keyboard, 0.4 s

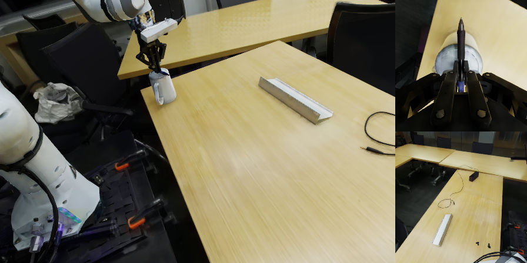R -238 420 866, 0 100 0, 72 0 70, 10. Camera 556, -12 66 74, 98 18 0

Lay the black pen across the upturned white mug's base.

> x10
